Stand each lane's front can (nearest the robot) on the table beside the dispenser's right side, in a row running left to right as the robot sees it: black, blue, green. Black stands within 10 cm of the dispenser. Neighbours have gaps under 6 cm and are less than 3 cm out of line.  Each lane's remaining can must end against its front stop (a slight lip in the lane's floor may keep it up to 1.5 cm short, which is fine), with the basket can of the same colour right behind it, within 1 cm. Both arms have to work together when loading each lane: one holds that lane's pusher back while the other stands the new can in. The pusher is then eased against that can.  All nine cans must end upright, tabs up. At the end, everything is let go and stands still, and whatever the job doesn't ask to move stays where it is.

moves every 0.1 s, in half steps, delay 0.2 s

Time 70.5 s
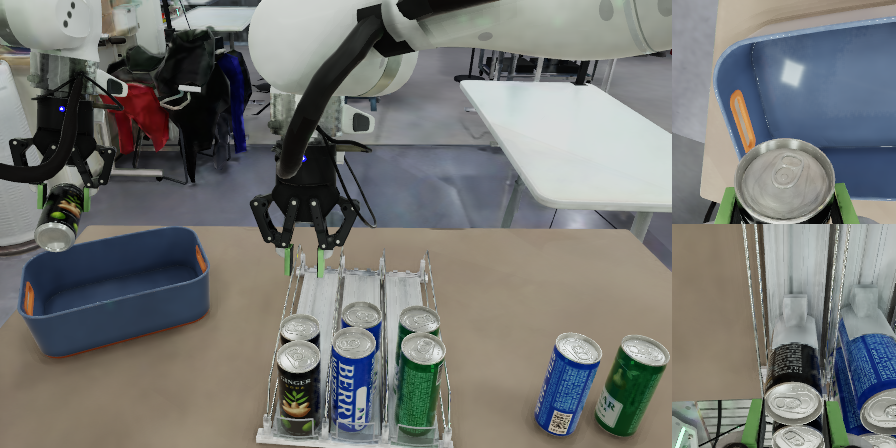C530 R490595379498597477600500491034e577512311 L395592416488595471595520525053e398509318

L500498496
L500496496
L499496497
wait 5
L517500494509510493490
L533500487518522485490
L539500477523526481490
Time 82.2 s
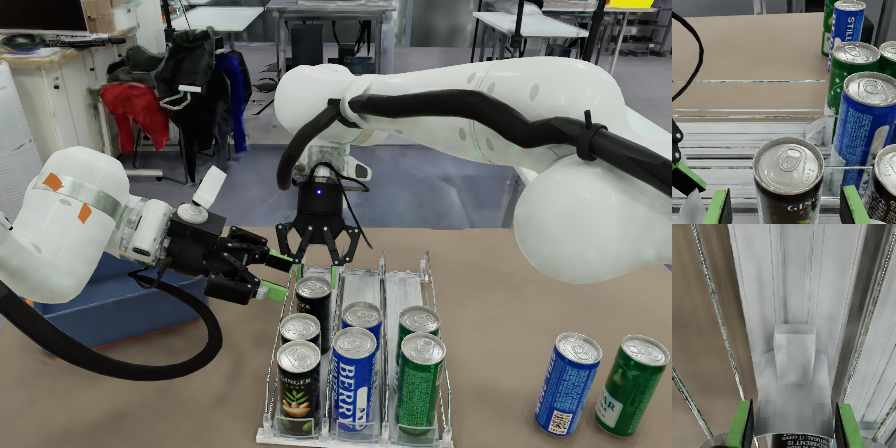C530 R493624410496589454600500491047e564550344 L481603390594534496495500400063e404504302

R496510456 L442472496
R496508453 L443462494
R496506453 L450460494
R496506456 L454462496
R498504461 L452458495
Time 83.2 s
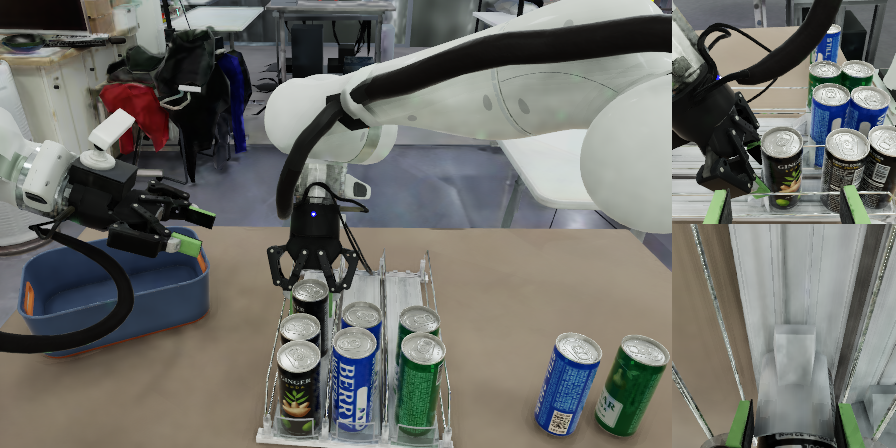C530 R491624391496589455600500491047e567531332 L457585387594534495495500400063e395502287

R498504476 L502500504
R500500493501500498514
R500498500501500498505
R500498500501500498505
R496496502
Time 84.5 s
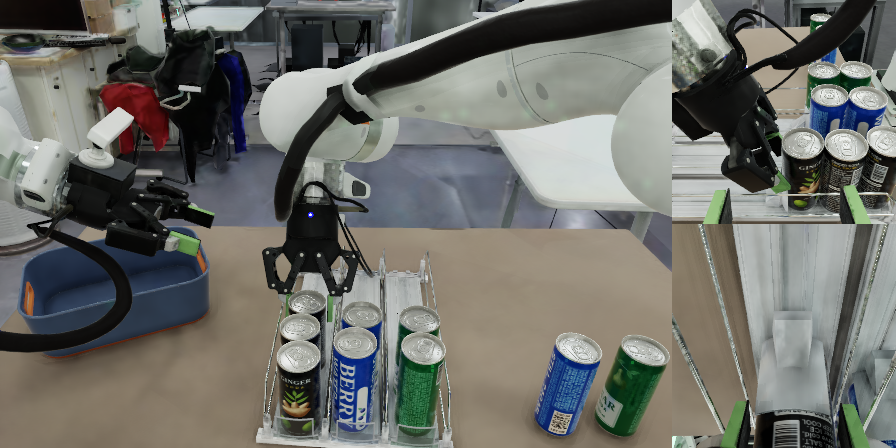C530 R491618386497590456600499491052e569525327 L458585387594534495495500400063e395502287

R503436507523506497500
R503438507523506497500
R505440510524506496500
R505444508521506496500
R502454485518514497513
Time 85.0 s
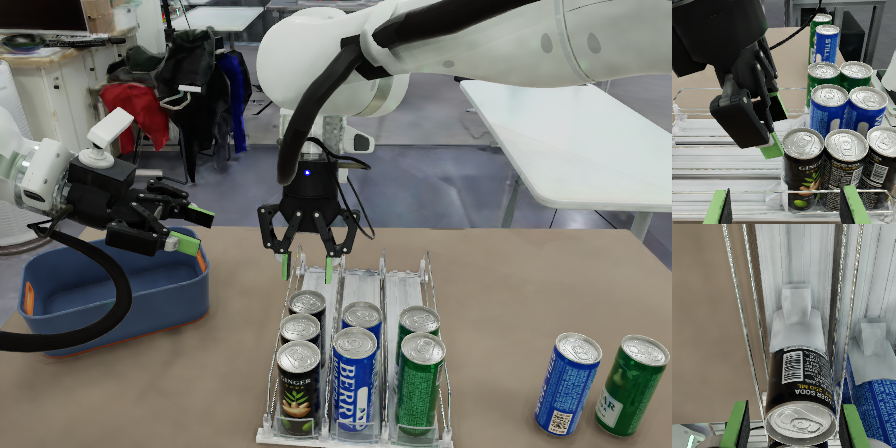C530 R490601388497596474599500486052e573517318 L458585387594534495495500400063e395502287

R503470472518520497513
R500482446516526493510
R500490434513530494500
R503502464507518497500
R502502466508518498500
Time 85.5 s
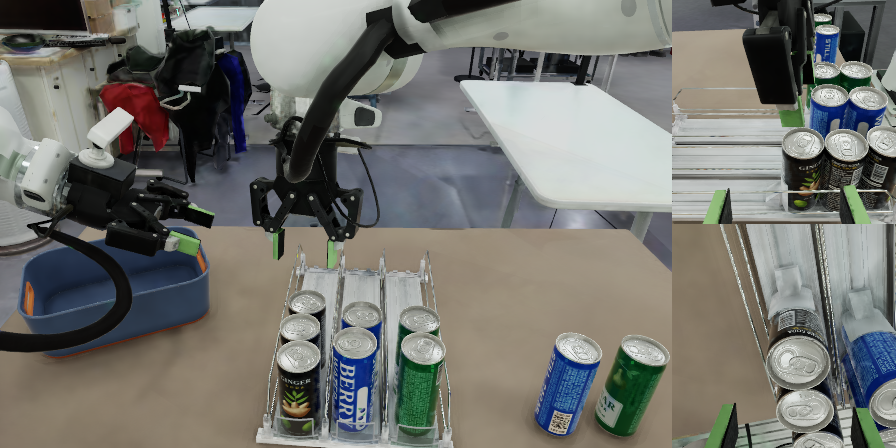C530 R489593377498599487594498467065e579510306 L458585387594534495495500400063e395502287

R500496453508528498500
R498496457508518498500
R502494462507514497500
R504498474505520496500
R500498461507518497500
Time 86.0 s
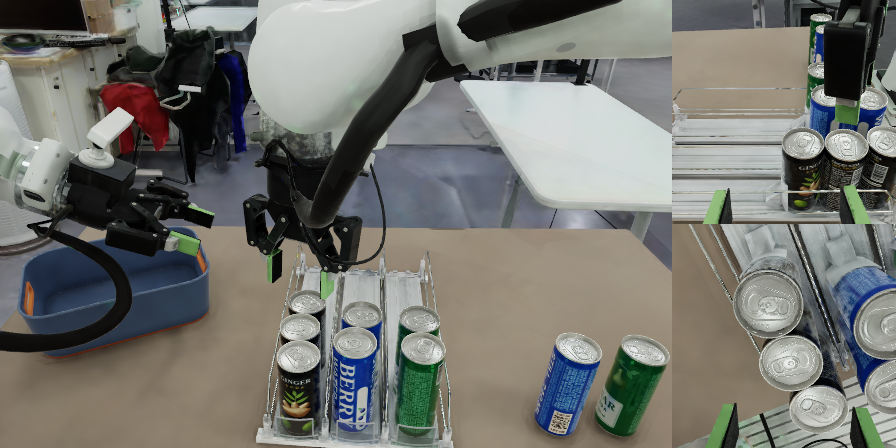C530 R489593367498600493587499451065e584505297 L458585387594534495495500400063e395502287

R499494474507510500500
R503496488504508500500
R502500489504510498500
R500498481504510498500
R500496484505508499500
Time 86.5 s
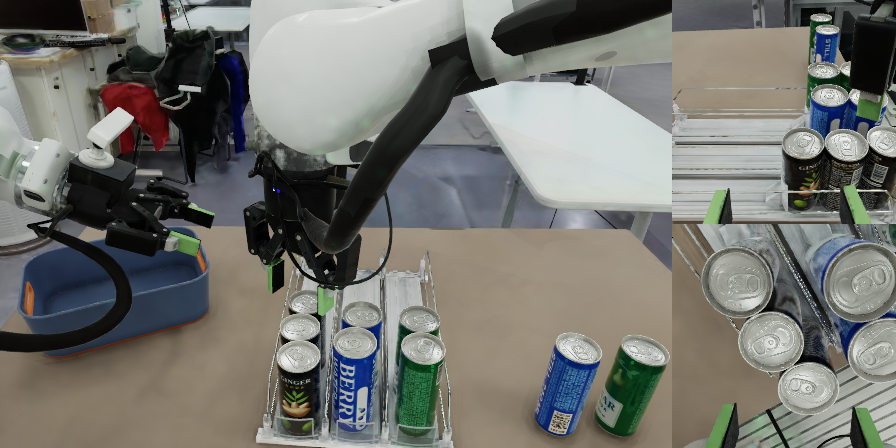C530 R489593359499600496581499441065e587504294 L458585387594534495495500400063e395502287

R501496491503506499500
R501498491503506499500
R500496488503506499500
R502496489503506499500
R500498496
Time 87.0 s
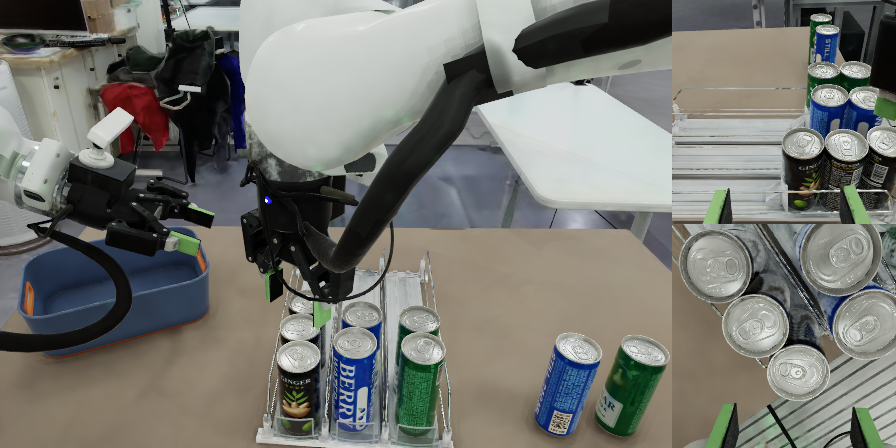C530 R489593355500600498577499436065e588504292 L458585387594534495495500400063e395502287

hold
R501498505
R501498505
R501498505
hold
hold
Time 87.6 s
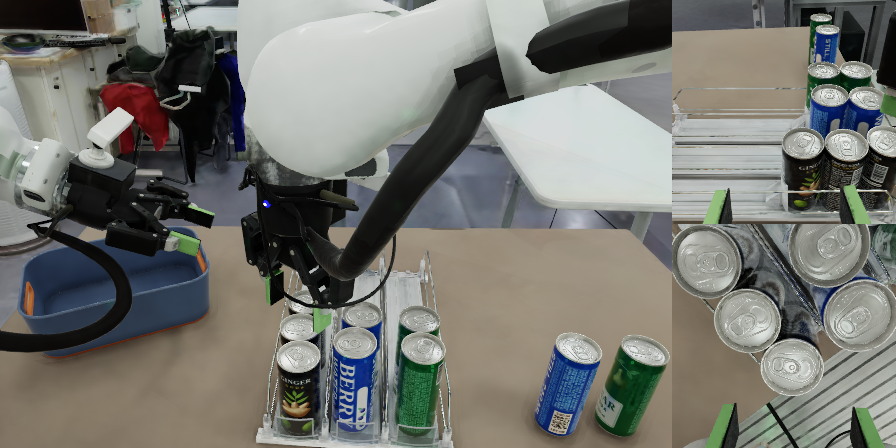C530 R489593354500600499576499435065e589503291 L458585387594534495495500400063e395502287

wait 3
R500526500
R500554500
R497574501
R496568502
R497548501
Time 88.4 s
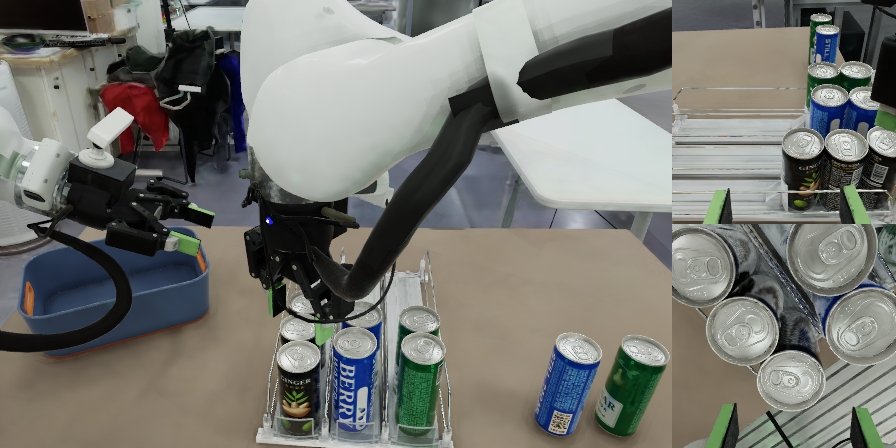C530 R489602354500600499576499435065e587504292 L458585387594534495495500400063e395502287

R500538500
R498532499
R498532499
R497520501502502501460
R499510502502502501460
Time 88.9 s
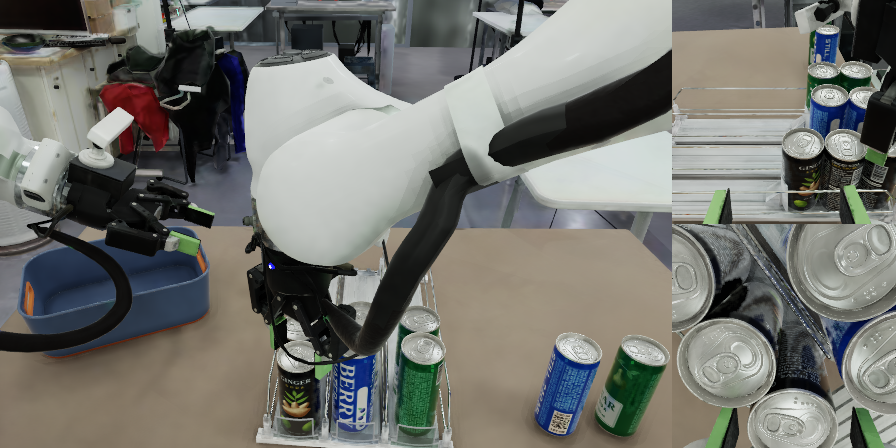C530 R489611354500600499576499435065e585505294 L458585387594534495495500400063e395502287

R500500500500500500460
R501500498500500500460
R501500498500500500460
R501500498500500500460
hold
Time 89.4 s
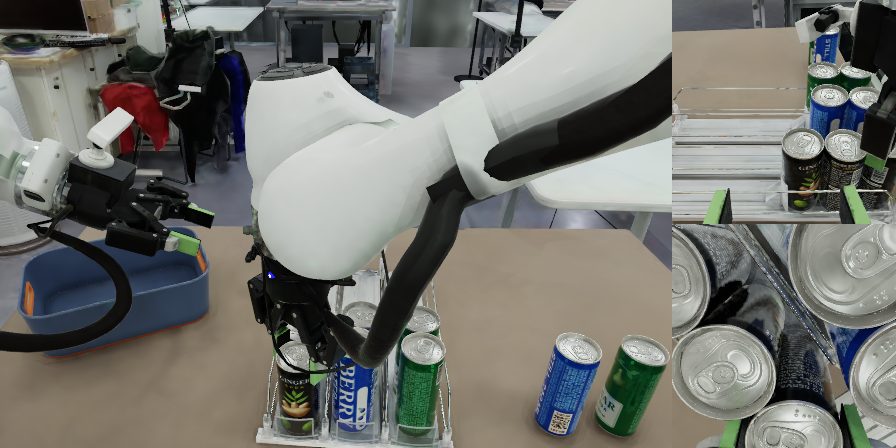C530 R489613354500600500575500434053e585505294 L458585387594534495495500400063e395502287

hold
R501470498
R501440498
R500422493
R497432489
R493470465
R490488447
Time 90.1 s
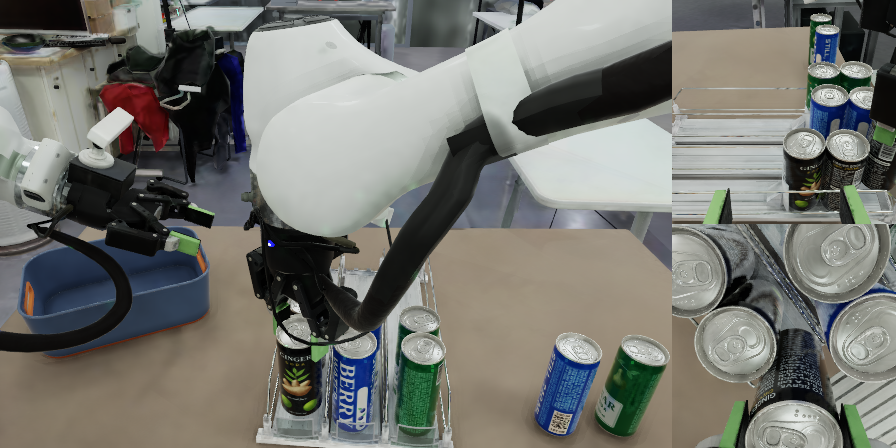C530 R489600353500600500575500434053e588503291 L458585387594534495495500400063e395502287

R492498432
R494494436
R525496462
R556498480
R564498494
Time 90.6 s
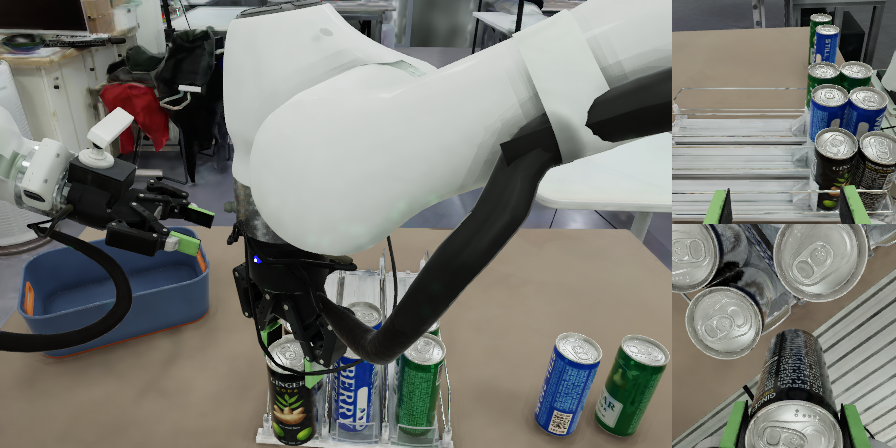C530 R489599339500600500575500434053e594502285 L458585387594534495495500400063e395502287

R560496494
R558500493
R570500496
R543496495
R539496493
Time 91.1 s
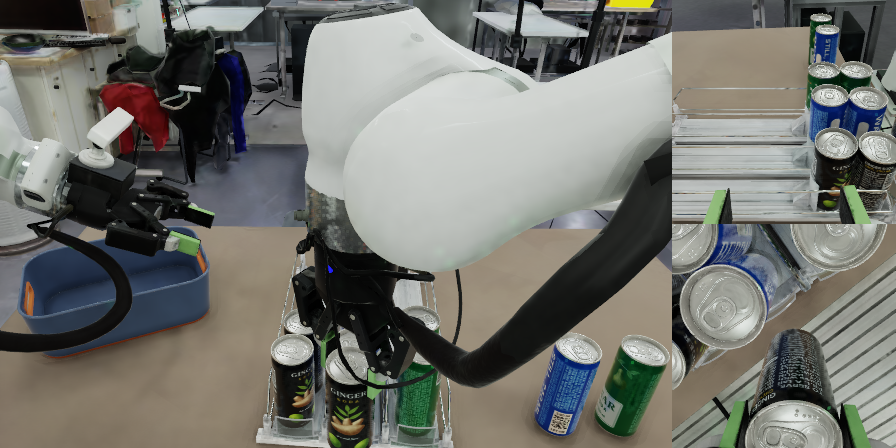C530 R508599337501600500575500434053e605501276 L458585387594534495495500400063e395502287

R550500495
R573500495
R544494496
R538496495
R549498497
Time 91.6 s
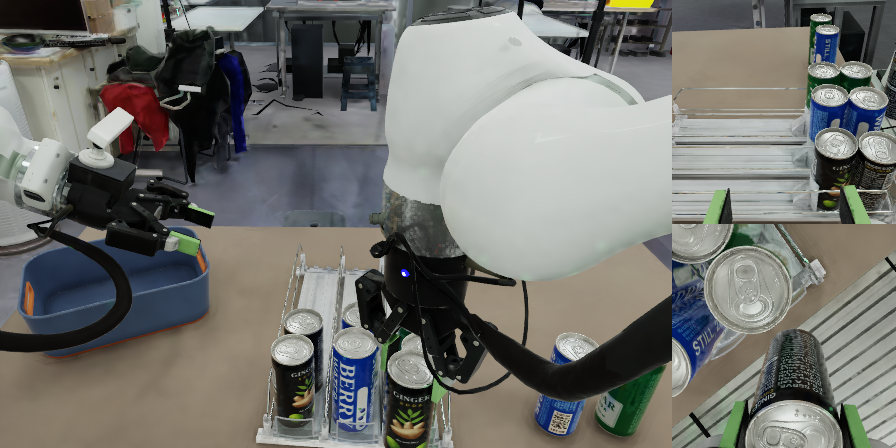C530 R521599336500600501575500434053e616503267 L458585387594534495495500400063e395502287

R574498493
R545494494
R541500501
R550502509
R568502508
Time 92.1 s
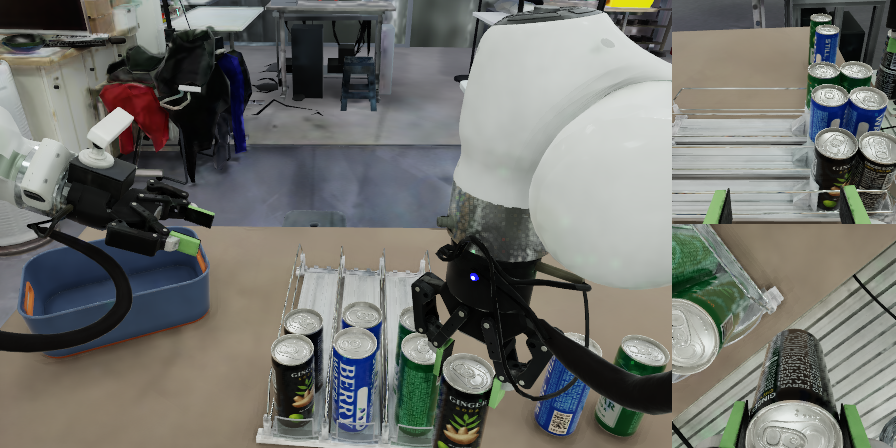C530 R533599334500600500575500434053e625507259 L458585387594534495495500400063e395502287

R554506523
R538516546
R527520556
R520520556
R517518557
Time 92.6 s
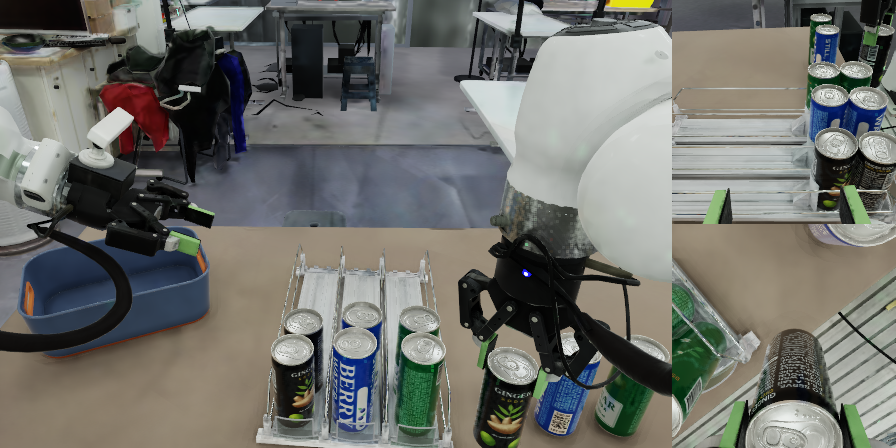C530 R547603342500600500575500434053e627508257 L458585387594534495495500400063e395502287

R519520562
R510514546
R503514530
R504518524
R507522527
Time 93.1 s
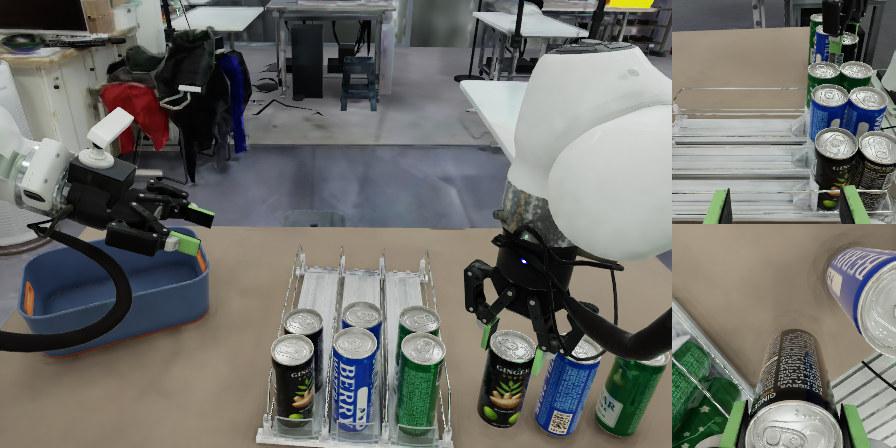C530 R551607353500600500575500434053e621505263 L458585387594534495495500400063e395502287

R504516524
R499512513
R499512506
R498514503
R498514503
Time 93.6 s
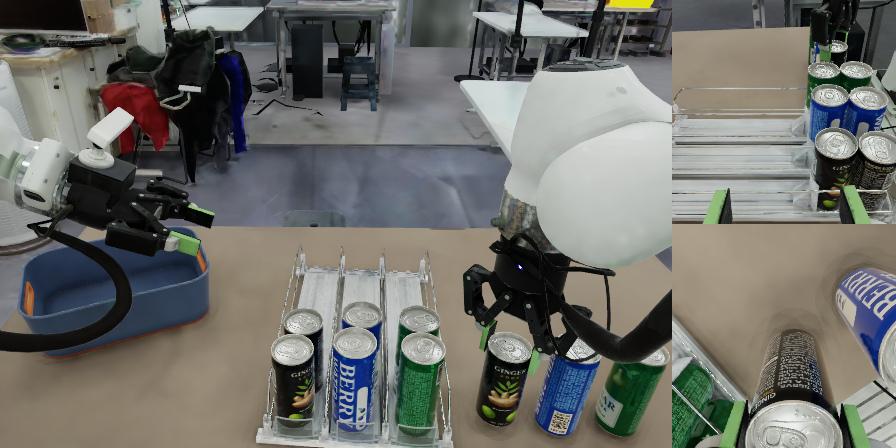C530 R553612357500600500575500434053e619504266 L458585387594534495495500400063e395502287

R497512505
R497512505
R497506505500500500514
R498502503500500500513
R498502503500500500513
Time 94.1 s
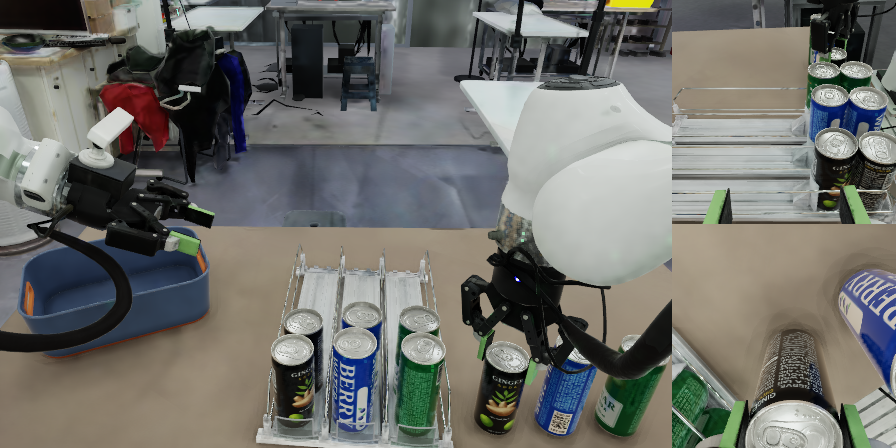C530 R552615357500600500575500434053e618503267 L458585387594534495495500400063e395502287

R498502503500500500508
R497500505
R497500505
hold
hold
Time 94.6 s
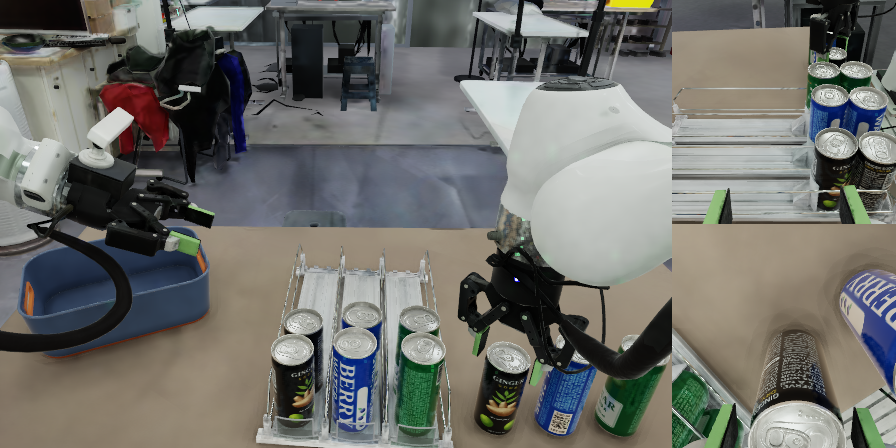C530 R552615357500600500575500434066e618503267 L458585387594534495495500400063e395502287

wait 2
R500456500
R500412500
R507382497
R513390494
R523402497
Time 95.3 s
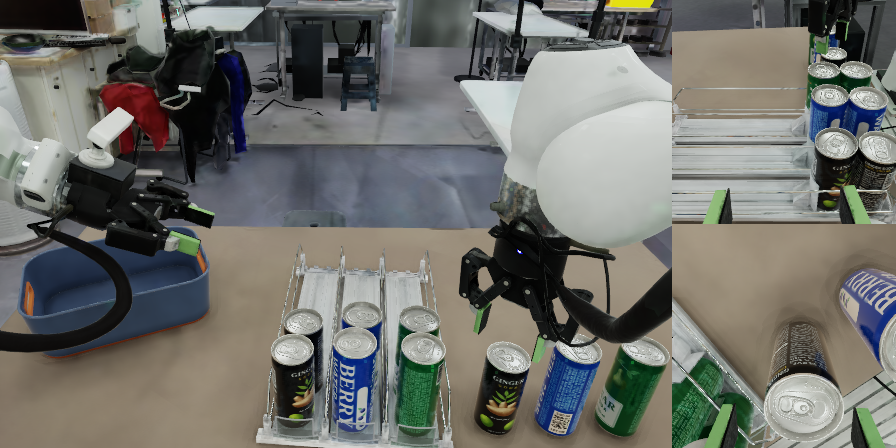C530 R552600358500600500575501434066e620505264 L458585387594534495495500400063e395502287

R531400495
R539398493
R539400493
R523444497
R508484498
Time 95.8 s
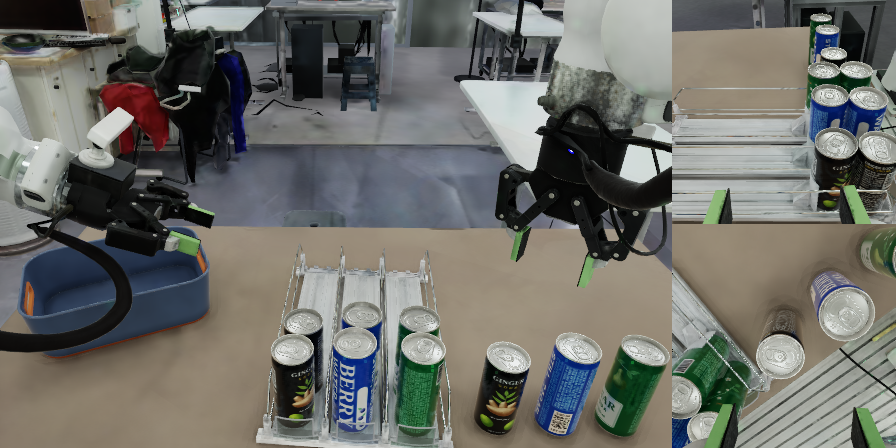C530 R560575357500600500575500434066e624507256 L458585387594534495495500400063e395502287

R498512499
hold
hold
hold
hold
